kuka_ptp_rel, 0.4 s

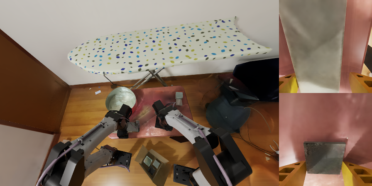R joints 38 103 60 -47 0 41, 234 -45 497, -1 0 -100, -5 -100 0, 44. L joints -12 74 33 -50 0 65, 167 196 502, -1 1 -100, -98 -22 1, 61. Camera 59 2 1206, 49 19 -85, 20 -97 -11

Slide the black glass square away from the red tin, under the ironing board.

R: PTP_REL {A1 -8.22, A2 -2.97, A3 1.46, A4 -3.92, A5 0.24, A6 -8.60}
R: GRIP(0.0)
L: PTP_REL {A1 -1.09, A2 -3.17, A3 6.28, A4 -6.71, A5 0.06, A6 -0.12}
L: GRIP(61.6)
